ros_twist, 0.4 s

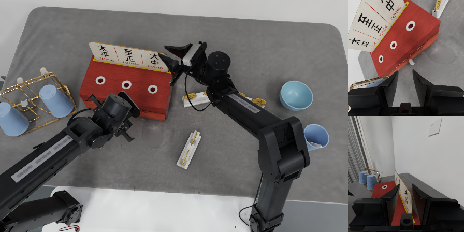R 477 30 237, 48 87 -2, 87 -48 1, 33. L 298 173 152, 60 4 -80, -58 -66 -48, 35. Camera -1 -8 876, 38 0 -92, 5 -100 2

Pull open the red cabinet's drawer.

right_twist: {linear: {x: 0.000, y: 0.000, z: -0.002}, angular: {x: 0.00, y: 0.00, z: -0.02}}
right_gripper: {position: 0.034}
left_twist: {linear: {x: -0.005, y: 0.009, z: -0.068}, angular: {x: -0.51, y: 0.02, z: 0.51}}
left_gripper: {position: 0.036}
